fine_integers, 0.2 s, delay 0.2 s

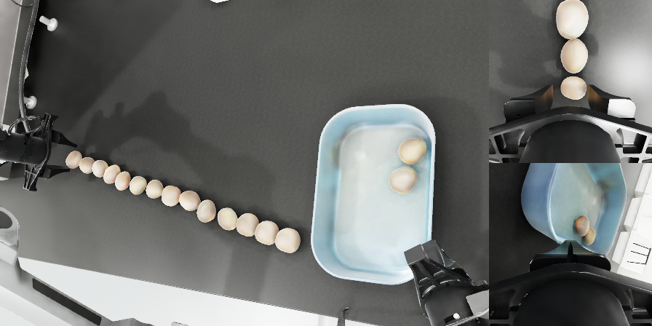R 204 -107 70, 70 40 -59, 49 32 81, 0. L 340 669 39, 11 12 -99, -97 25 -8, 49. Camera 172 -218 693, 19 53 -83, 12 -85 -52
20361,-10706,7009,11959,21352,10736,0,34022,66888,3935,-18382,23506,410,4949

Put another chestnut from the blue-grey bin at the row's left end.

20376,-10700,7011,11964,21341,10744,0,33578,60703,6614,-16307,25421,332,4845
